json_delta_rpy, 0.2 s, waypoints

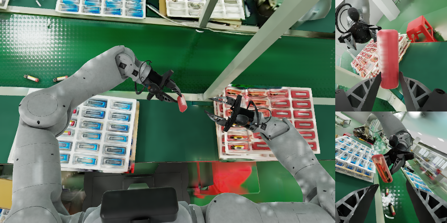R 357 -268 242, 39 91 -15, 81 -26 53, 52. L 398 -160 205, -41 -83 -38, -51 55 -65, 32. Camera 132 2 971, 26 -14 -95, -4 -99 14

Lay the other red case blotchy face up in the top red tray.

{"right": {"position": {"x": -4.5, "y": 8.9, "z": 0.8}, "rotation": {"roll": 1.5, "pitch": -0.4, "yaw": -0.1}}, "left": {"position": {"x": 0.7, "y": -3.4, "z": 0.5}, "rotation": {"roll": -1.6, "pitch": 2.0, "yaw": 0.5}, "grip": 0.27}}
